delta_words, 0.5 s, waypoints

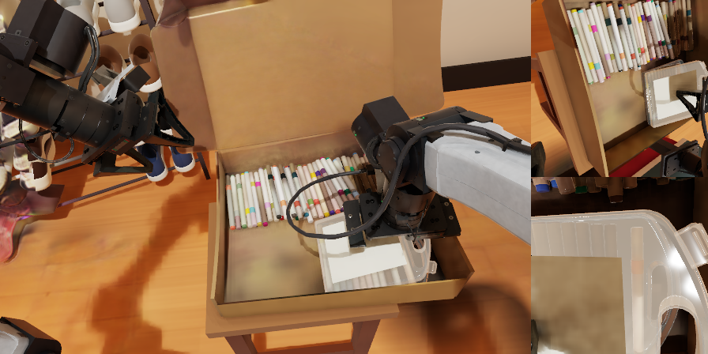R 140 518 293, 7 98 16, 100 -7 3, 98. L -187 369 360, 59 79 17, 81 -58 -11, 97. Camera 589, -9 77 63, 99 11 0

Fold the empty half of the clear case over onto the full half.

R right 5 down 6 tipnear 1 ccw 1 tipleft 4 close 1 L up 1 away 1 tipaway 1 open 1
